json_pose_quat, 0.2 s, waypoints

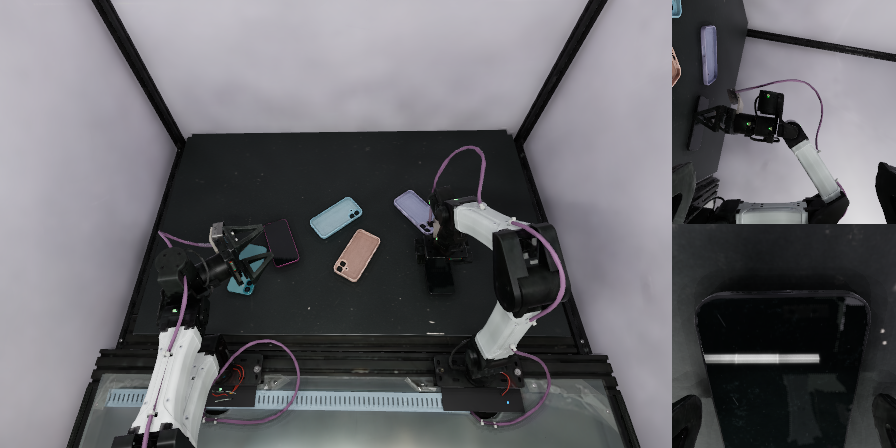R 279 -247 20, -2 0 -100, 3 -100 0, 93. L 221 184 233, 57 -82 -4, 15 5 99, 93. Camera -156 -1 940, 52 3 -86, 1 -100 -3
{"right": {"position": [0.279, -0.247, 0.020], "rotation": [0.001, 1.000, 0.013, -0.010], "gripper": 0.093}, "left": {"position": [0.221, 0.184, 0.233], "rotation": [0.675, 0.669, 0.268, 0.158], "gripper": 0.093}}

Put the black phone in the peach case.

{"right": {"position": [0.282, -0.246, 0.017], "rotation": [-0.010, 1.000, 0.016, -0.013]}}
